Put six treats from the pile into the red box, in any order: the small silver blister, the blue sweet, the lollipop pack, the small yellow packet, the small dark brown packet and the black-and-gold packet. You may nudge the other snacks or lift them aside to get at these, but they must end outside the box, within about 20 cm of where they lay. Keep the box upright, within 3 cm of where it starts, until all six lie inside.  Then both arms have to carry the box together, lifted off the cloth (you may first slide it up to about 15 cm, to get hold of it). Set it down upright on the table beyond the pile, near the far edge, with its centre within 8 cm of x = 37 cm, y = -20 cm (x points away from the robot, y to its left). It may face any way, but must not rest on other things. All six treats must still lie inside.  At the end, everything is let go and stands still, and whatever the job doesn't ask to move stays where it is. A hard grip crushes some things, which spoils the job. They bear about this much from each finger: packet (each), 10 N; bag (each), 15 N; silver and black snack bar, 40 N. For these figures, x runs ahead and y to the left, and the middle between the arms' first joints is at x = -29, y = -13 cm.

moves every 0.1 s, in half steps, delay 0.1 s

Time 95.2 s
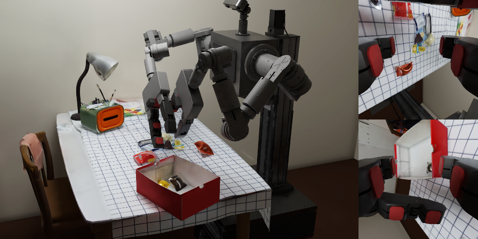C520 R481666652520565427458573554106e466606800 L491663689476575562478434572106e548638605

R471514564509498493500 L458526598499490491500
R469514563511498493500 L458526599501490492500
R471516564511498493500 L459526600501492492500
R471516564509498493500 L460528598500492489500e468482552
R469516561509496493500 L458526598500492489500e468472546
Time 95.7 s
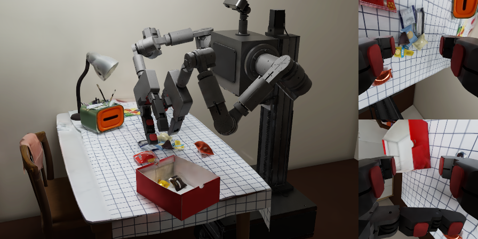C520 R473670669526570433462571559106e464605806 L482672717479577560465436569106e539638623

R471520557511496493500 L458526598499492491500
R476518555511498493500 L458528598499492491500
R482520544508498495500 L463528591501492492500e474464548
R484522532506498496500 L466528581501494492500e476460536
R493522514 L478526549499496496500
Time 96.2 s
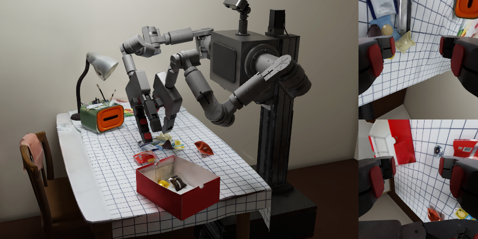C520 R466676682531574440464567565106e463604808 L471681741482578559454440565106e533632634

R499520502 L488526521499498497500
R501512498 L495514507
Le496492494
L498496499e496490494
L498496499
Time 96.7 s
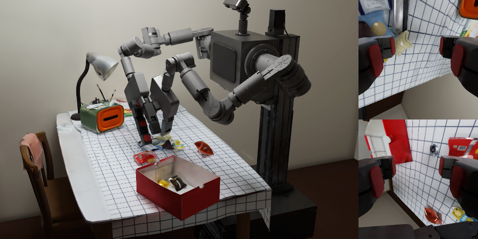C520 R466678683532574440465567565106e463605808 L471685745484579559453441566106e531630637

L498496499
L498494499
hold
hold
hold
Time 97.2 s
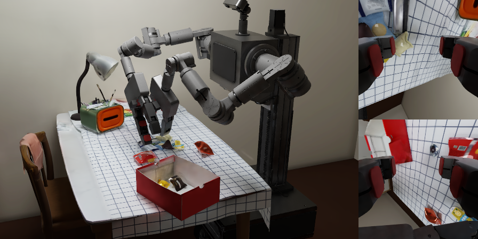C520 R466678683532574440465567565106e463605808 L470685744483579559453441566106e531630637

hold
L500514500
L500530500
L498534499
L500534500
L500524500
L500516500
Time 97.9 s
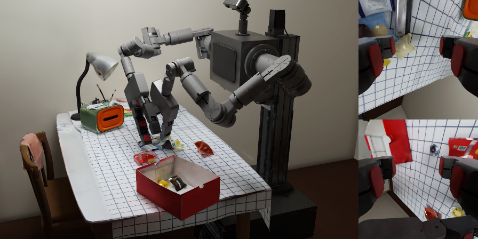C520 R466678683532574440464567565106e463605808 L470691745483579559453441565106e533633636

L501512498
L504510495498500499500
L509508486496500501500e497492490
L514504479494502500500
L518506473492504499500
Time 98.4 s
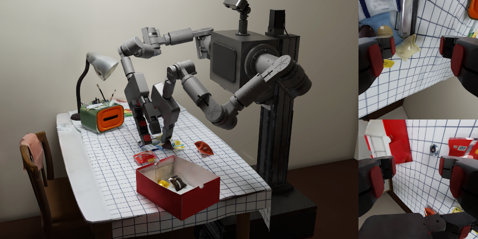C520 R466678683532574440464567565106e463605808 L472694742483580557453443567106e533634635

L522506470490504498500
L528508459488502498500
L534510453486504497500
L535510451484504496500
L532510454486504497500e499500502
